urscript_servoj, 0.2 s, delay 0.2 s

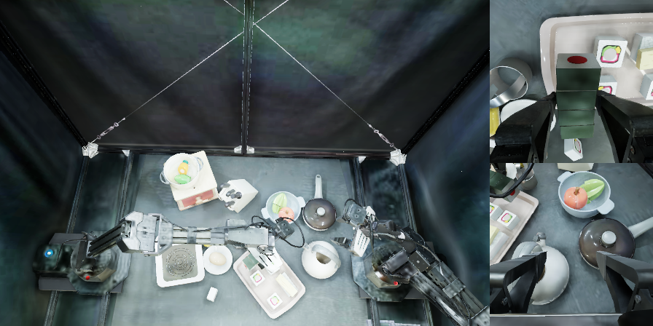R joints -57 -64 72 35 47 -46, 99 -297 137, 26 66 -70, 91 -42 -6, 59. L joints 3 38 -28 0 79 -38, 20 -50 79, 0 0 -100, -77 -64 0, 37. Camera -222 1 1247, 44 0 -90, 2 -100 2
servoj([-1.0010, -1.1169, 1.2639, 0.6084, 0.8176, -0.8108]) # right
rq_move(0) # right
servoj([0.0517, 0.6638, -0.4837, -0.0021, 1.3800, -0.6584]) # left
rq_move(97) # left

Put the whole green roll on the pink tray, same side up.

servoj([0.0462, 0.6994, -0.4402, -0.0015, 1.3107, -0.6639]) # left
rq_move(255) # left
